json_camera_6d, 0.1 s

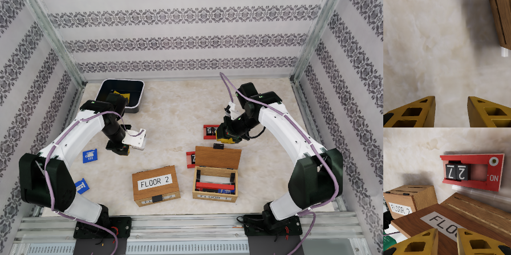R 106 43 826, -55 48 69, 84 30 46, 13. L -242 77 878, 16 52 84, -15 85 -50, 25. Camera 893, -3 -56 -83
{"right": {"position": [0.106, 0.043, 0.826], "rotation": [-0.016, -0.828, 0.560, 0.836, 0.296, 0.462], "gripper": 0.013}, "left": {"position": [-0.242, 0.077, 0.878], "rotation": [0.975, 0.044, -0.220, -0.152, 0.850, -0.504], "gripper": 0.025}}

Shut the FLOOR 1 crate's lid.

{"right": {"position": [0.103, 0.060, 0.812], "rotation": [0.006, -0.819, 0.574, 0.836, 0.319, 0.446], "gripper": 0.012}, "left": {"position": [-0.278, 0.078, 0.871], "rotation": [0.967, 0.045, -0.250, -0.179, 0.821, -0.542], "gripper": 0.024}}
